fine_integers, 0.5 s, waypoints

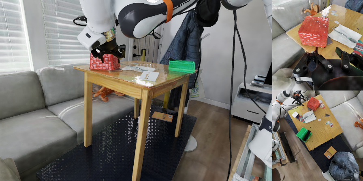R 625 294 59, 51 -56 -65, -71 -71 5, 69. Camera 79 701 146, 64 -70 -32, -72 -69 7
62515,29431,5940,23808,-9549,10674,6939

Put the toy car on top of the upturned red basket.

53684,22109,6165,28530,-8302,4344,8780
